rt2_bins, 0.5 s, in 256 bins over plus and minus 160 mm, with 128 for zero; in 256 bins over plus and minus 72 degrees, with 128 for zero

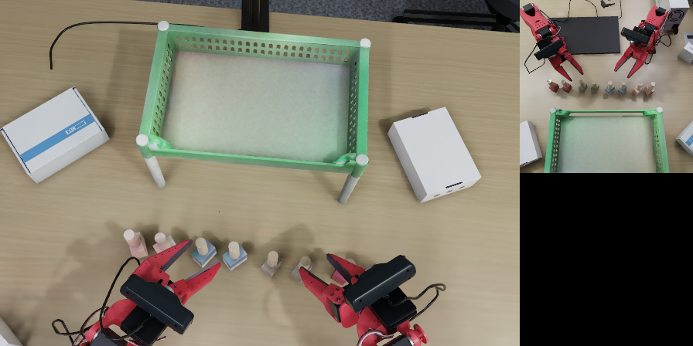R 160 -82 104, 71 45 -54, 51 -86 -5, 37. L 161 89 120, 81 -47 -35, 52 85 7, 41. Camera 4 7 831, 36 1 -93, 6 -100 2

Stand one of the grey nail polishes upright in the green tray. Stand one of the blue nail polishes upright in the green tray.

0 128 133 125 124 115 138 175 135 133 129 126 125 134 176
